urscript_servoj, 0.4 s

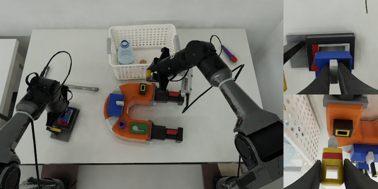R joints 23 103 -87 32 61 107, 354 -34 185, 13 55 -83, -99 13 -7, 27. L joints -9 87 -52 6 59 -87, 257 279 86, 3 11 -99, 96 -27 0, 10. Camera 2 5 856, 39 -1 -92, -1 -100 1
servoj([0.4050, 1.7929, -1.5227, 0.5522, 1.0591, 1.8678]) # right
rq_move(178) # right
servoj([-0.1589, 1.5126, -0.9143, 0.0978, 1.0365, -1.5154]) # left
rq_move(227) # left

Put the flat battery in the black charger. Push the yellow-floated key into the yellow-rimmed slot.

servoj([0.4211, 1.8106, -1.5017, 0.6148, 1.0642, 1.8442]) # right
rq_move(218) # right
servoj([-0.1508, 1.5104, -0.9200, 0.1024, 1.0418, -1.5266]) # left
rq_move(255) # left
